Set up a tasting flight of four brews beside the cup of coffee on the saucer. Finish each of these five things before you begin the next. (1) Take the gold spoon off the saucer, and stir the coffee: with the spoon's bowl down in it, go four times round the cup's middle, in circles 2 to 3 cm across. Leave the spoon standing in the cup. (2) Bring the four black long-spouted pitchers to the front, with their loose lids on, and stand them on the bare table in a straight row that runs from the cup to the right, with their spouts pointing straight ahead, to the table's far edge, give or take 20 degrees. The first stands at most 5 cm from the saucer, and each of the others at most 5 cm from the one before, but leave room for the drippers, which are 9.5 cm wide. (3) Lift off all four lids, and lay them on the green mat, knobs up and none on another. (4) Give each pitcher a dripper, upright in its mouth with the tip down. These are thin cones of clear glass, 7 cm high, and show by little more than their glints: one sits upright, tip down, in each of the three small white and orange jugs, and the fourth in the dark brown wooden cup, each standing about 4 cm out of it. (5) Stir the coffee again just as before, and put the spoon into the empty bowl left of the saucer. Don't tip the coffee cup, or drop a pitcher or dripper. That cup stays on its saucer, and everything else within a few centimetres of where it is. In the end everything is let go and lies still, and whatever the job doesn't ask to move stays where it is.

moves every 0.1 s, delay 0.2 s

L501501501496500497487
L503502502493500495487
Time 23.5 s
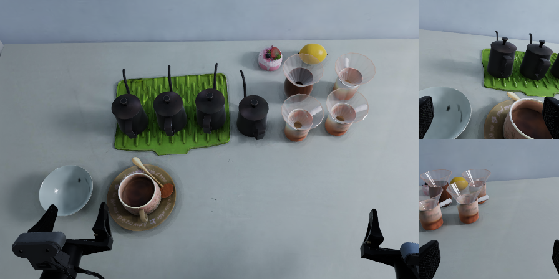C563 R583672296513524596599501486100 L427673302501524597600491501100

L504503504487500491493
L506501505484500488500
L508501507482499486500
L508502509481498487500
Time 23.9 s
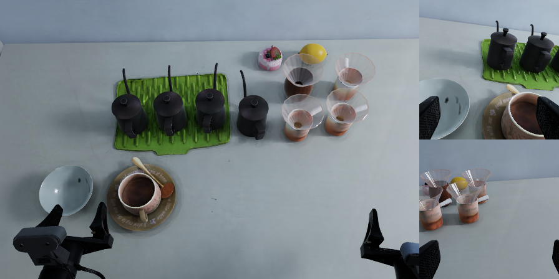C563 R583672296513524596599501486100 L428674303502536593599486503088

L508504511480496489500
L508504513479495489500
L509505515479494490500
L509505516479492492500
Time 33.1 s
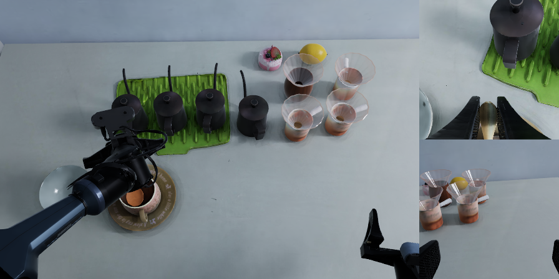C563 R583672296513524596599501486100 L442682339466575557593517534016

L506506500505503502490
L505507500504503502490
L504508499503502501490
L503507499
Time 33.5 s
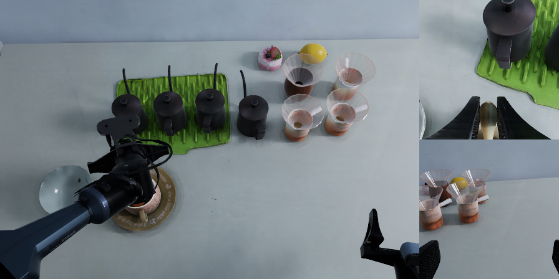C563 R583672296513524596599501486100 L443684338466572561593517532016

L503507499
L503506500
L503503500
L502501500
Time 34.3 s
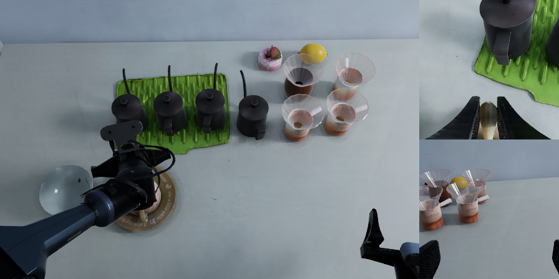C563 R583672296513524596599501486100 L444687338466571562593516532016

hold
hold
hold
L500500500500500500518
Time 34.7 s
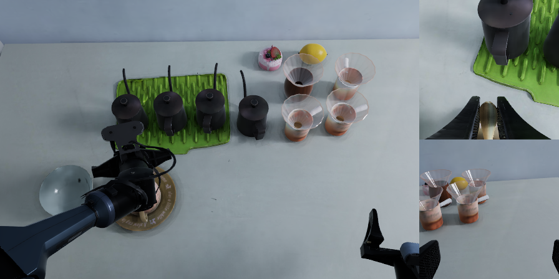C563 R583672296513524596599501486100 L444687338467571563594516531016

L500500500500500500518
L500500500500500500514
hold
hold
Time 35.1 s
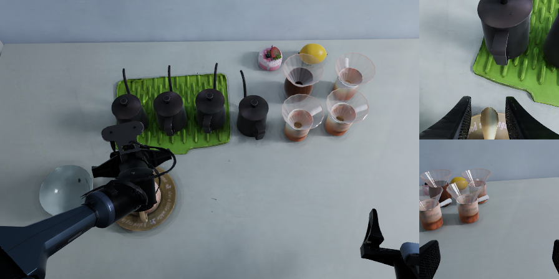C563 R583672296513524596599501486100 L444687338467570563594516531032

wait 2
L500501499496500498500
L500502499492501495500
L501503499486502492500
L502502499483502490500
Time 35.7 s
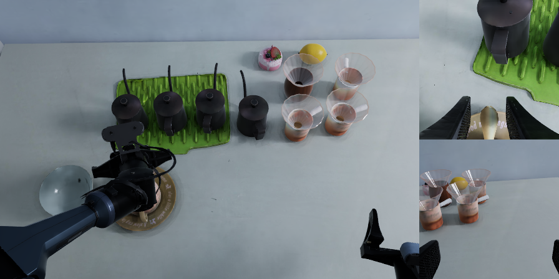C563 R583672296513524596599501486100 L444688337468573560594517530032

L503500499481502488500
L504500499480502487500
L504501498480502487500
L502504496479502488500
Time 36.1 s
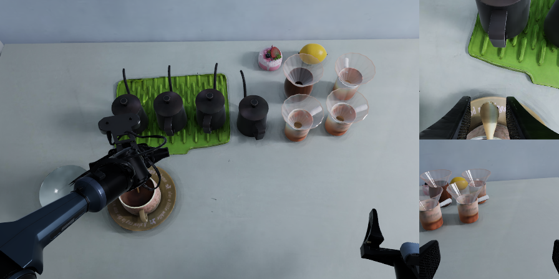C563 R583672296513524596599501486100 L445689337477587544596512526032

L502506495478502489500
L502505495478502489500
L503504495478502488500
L503503495478502488500
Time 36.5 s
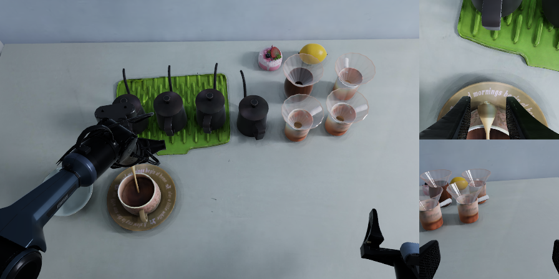C563 R583672296513524596599501486100 L445691336489597520597506522032

L503502496482502489500
L503501497485502491500
L503500498491502494500
L502499499495501496500
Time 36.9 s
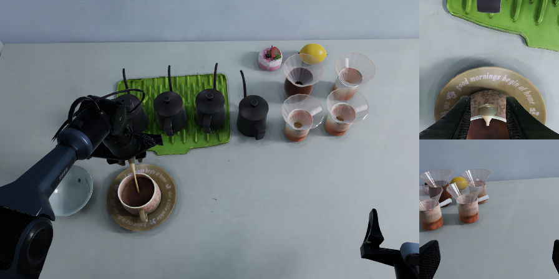C563 R583672296513524596599501486100 L445692335498600500598502520032

L501499500498500497500
L501498501
L501498501
L501498501
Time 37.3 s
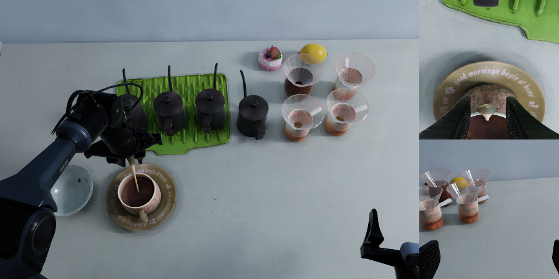C563 R583672296513524596599501486100 L445692334500600498598501519032

hold
hold
hold
hold
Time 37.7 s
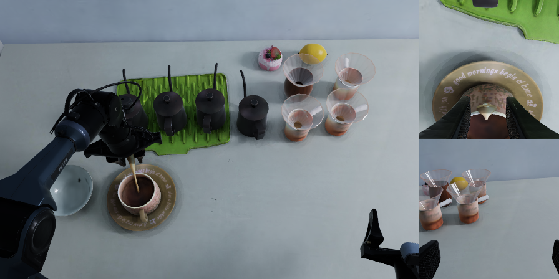C563 R583672296513524596599501486100 L446692335501600497598500520032

hold
L500500500500500501468
L500500500500500501468
L500500500500500500483
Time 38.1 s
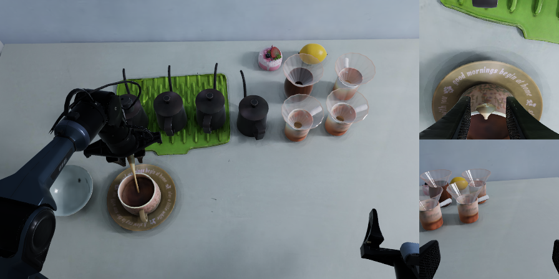C563 R583672296513524596599501486100 L446692335501600497598499520018

L500500500500500500485
L500500500500500500485
L500500500500500500485
L501495499505501501490
L502490498509502502490
L503483495516503502490
L504478493521504503490
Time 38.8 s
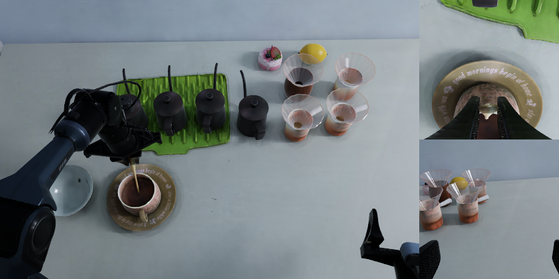C563 R583672296513524596599501486100 L446690334500600501598499518017

L503477493525505503490
L502479494526505503490
L502482494526505503490
L502484494526505503490
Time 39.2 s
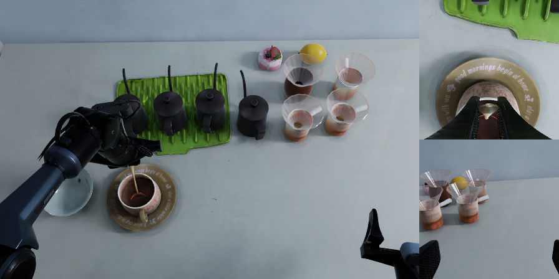C563 R583672296513524596599501486100 L446685331499598522599498513017

L501486493526505503490
L501486493526505502490
L502487492526505502490
L502488492525505502490
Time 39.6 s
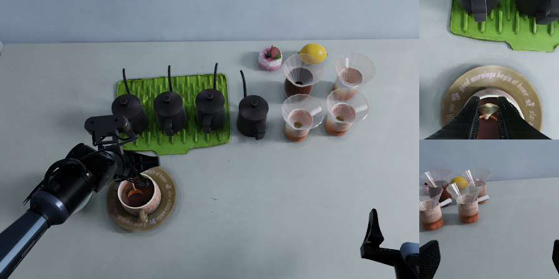C563 R583672296513524596599501486100 L446681327497589546600499508017

L502491495519504501490
L503492496516504500490
L503493495515504500490
L503494493516504500490
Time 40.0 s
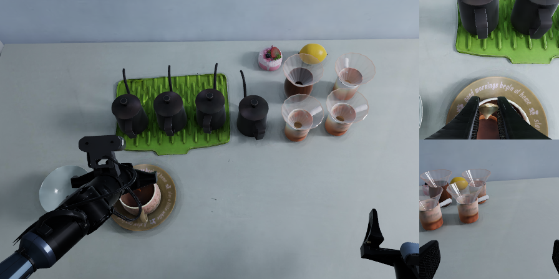C563 R583672296513524596599501486100 L445679325497575566600501503017

L503495494513503499490
L503495495513504499490
L502496494512504500490
L502497495509503500490
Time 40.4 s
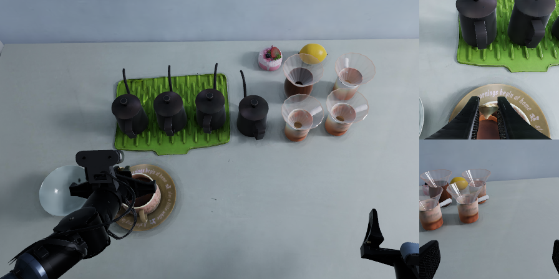C563 R583672296513524596599501486100 L445678323498565576600501501017

L501497497506502500490
L501498499503501500490
hold
L499499498
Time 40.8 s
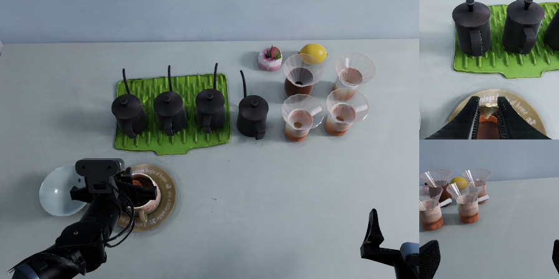C563 R583672296513524596599501486100 L446677322501561579600501499017

L499500498
hold
hold
hold
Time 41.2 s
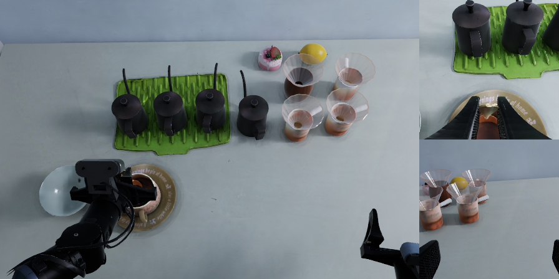C563 R583672296513524596599501486100 L446677322501561580600501499017

hold
hold
L500503494500501500490
L500505488
L503505485500503500490
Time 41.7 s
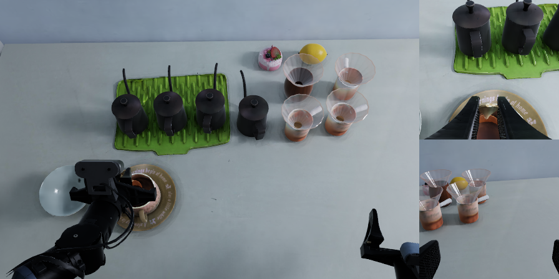C563 R583672296513524596599501486100 L446678321501560580600501498017

L505503485500504499490
L509501488500505499490
L512501491499506499490
L514501498499505500490
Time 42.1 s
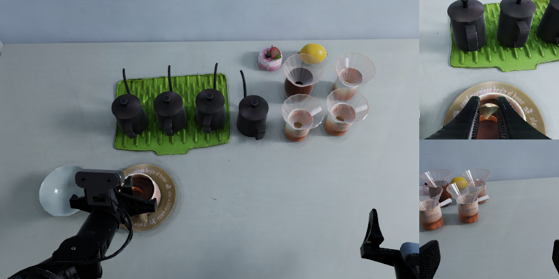C563 R583672296513524596599501486100 L448678317506559580600501492017

L514501504499505500490
L512501510
L512499515
L507499518500499499490
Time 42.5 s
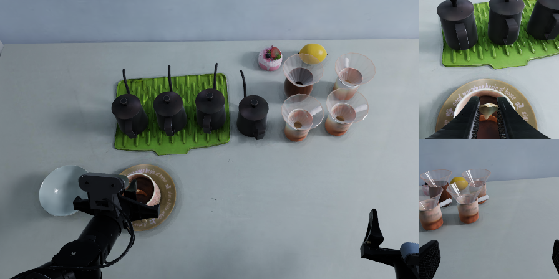C563 R583672296513524596599501486100 L450678317508559580599501489017

L501498519500497499490
L495499515500495499490
L491499511499495499490
L490500504499495499490
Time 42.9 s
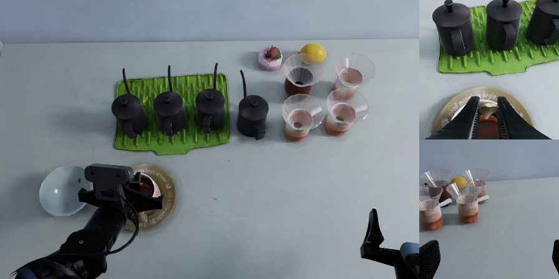C563 R583672296513524596599501486100 L450678321506559580600501491017

L491500499499496499490
L493501492
L493501487
L497502484499501500490
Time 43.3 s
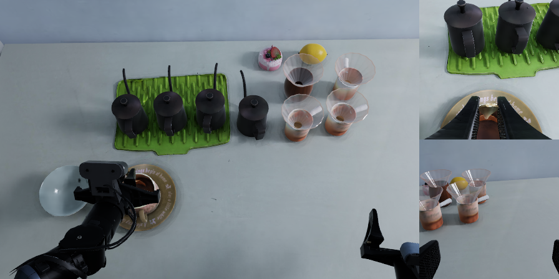C563 R583672296513524596599501486100 L447678322503560580600500496017

L503502484499503501490
L509502488499505501490
L512502491499506501490
L513502498499505500490
